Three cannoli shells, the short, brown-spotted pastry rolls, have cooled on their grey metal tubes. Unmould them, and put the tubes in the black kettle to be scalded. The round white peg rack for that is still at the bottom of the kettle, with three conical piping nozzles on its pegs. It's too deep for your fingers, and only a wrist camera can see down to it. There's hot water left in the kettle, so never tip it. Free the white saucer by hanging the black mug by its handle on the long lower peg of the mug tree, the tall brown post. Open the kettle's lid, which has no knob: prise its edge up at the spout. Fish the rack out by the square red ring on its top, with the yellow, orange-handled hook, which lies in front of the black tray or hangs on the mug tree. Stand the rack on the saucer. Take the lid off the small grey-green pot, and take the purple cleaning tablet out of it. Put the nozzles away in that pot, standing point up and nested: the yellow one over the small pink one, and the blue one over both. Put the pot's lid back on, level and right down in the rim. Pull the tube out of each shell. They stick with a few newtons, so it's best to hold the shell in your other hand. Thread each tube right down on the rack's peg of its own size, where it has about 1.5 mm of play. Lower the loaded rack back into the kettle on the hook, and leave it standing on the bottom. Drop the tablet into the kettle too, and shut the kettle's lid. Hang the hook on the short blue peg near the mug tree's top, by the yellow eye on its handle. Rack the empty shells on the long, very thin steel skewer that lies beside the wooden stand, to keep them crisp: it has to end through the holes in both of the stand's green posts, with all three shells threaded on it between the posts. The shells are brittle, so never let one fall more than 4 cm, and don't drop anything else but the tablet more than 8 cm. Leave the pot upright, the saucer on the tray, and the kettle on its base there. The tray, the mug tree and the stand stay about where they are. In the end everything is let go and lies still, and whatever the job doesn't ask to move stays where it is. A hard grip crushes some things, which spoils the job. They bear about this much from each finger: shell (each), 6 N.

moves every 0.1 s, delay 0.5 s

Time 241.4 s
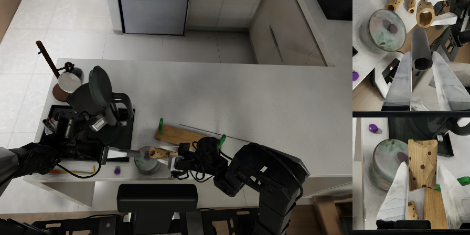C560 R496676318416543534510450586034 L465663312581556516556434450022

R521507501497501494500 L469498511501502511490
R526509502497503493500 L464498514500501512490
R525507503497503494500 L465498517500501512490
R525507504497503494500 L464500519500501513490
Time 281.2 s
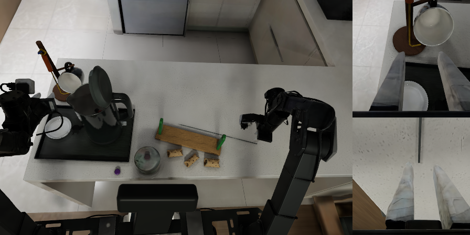C560 R595699346500600500523500597021 L397664361491545589599498511037

L525505467492500499500
L518502478495500500500
L518502478494500500500
L522503474493499499500
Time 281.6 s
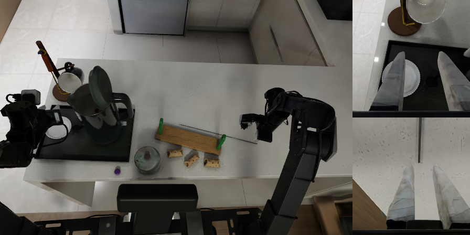C560 R595699346500600500523500597021 L403666351490553584599498513037

L527503470492501499500
L520501479496502500500
L520502480495501500500
L523504476493499500500
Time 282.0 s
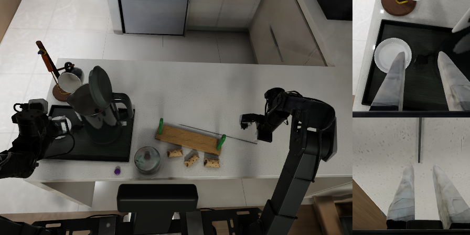C560 R595699346500600500523500597021 L410668341489560579599498516037

L528505472492500500500
L521501483496502499500
L521505483496502500500
L523509480494500500500
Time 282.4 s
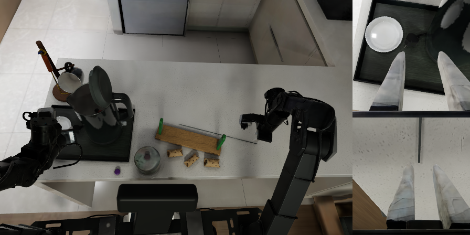C560 R595699346500600500523500597021 L418670332489567573598497517037

L530513476492501500500
L522509484495501500500
L522512485495502501500
L524517484494500500500
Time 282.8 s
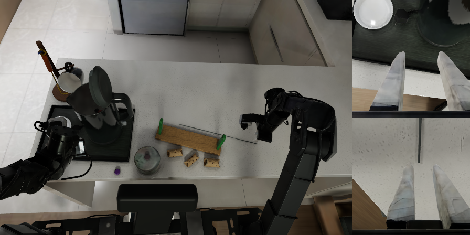C560 R595699346500600500523500597021 L426672323488573567598498520037

L529521481493501501500
L520515487495501501500
L521516489496502501500
L524520490495500499500
